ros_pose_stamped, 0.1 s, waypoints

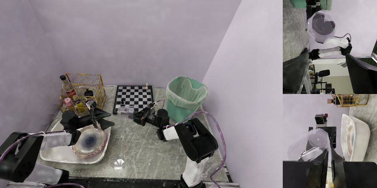R 329 -7 176, 43 90 -1, -2 -1 -100, 5. L 277 104 220, 39 -92 6, -2 5 100, 84. Camera -99 -64 803, 70 0 -71, 3 -100 2
right_pose: {position: {x: 0.3285, y: -0.0073, z: 0.1758}, orientation: {x: -0.693, y: 0.160, z: -0.151, w: 0.686}}
right_gripper: {position: 0.0050}
left_pose: {position: {x: 0.2775, y: 0.1039, z: 0.2201}, orientation: {x: 0.673, y: 0.139, z: 0.142, w: 0.713}}
left_gripper: {position: 0.0843}

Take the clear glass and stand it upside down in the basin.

right_pose: {position: {x: 0.3257, y: -0.0091, z: 0.1757}, orientation: {x: -0.694, y: 0.152, z: -0.151, w: 0.687}}
right_gripper: {position: 0.0000}
left_pose: {position: {x: 0.3139, y: 0.0721, z: 0.2106}, orientation: {x: 0.671, y: 0.163, z: 0.155, w: 0.706}}
left_gripper: {position: 0.0852}
